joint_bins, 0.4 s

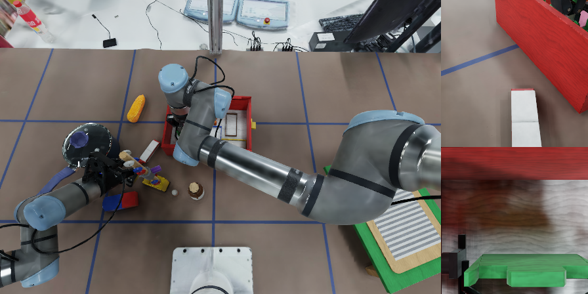R joints 32 -17 42 -75 111 69, 553 96 41, 2 0 -100, -5 -100 0, 41. L joints -16 -90 -99 -157 -67 -44, 405 288 50, 61 -36 -71, -51 -86 0, 41. Camera 188 -20 788, 36 -1 -93, 0 -100 1

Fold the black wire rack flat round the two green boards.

128 129 125 130 128 128 4 128 128 128 128 128 128 120
